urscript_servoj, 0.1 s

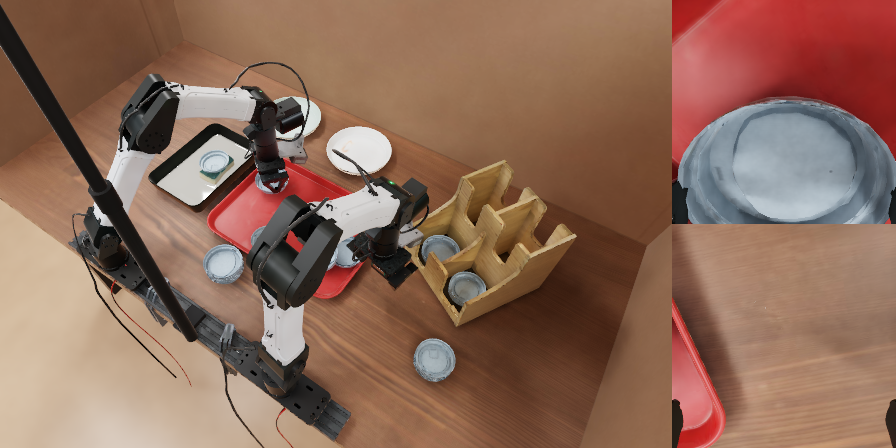R joints -8 98 69 -61 1 4, 293 -296 95, -2 -2 -100, -22 -98 2, 95. L joints -20 130 101 -62 -1 15, 406 105 38, -1 1 -100, -57 -82 -1, 88. Camera -165 -501 965, 48 33 -81, 57 -82 0
servoj([-0.1392, 1.7153, 1.1982, -1.0732, 0.0256, 0.0713]) # right
rq_move(1) # right
servoj([-0.3566, 2.2733, 1.7647, -1.0781, -0.0162, 0.2692]) # left
rq_move(20) # left

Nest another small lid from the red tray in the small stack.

servoj([0.0954, 1.8054, 1.3654, -1.1216, 0.0041, 0.1045]) # right
rq_move(0) # right
servoj([-0.4096, 2.0521, 1.6490, -1.1187, -0.0053, 0.2716]) # left
rq_move(29) # left
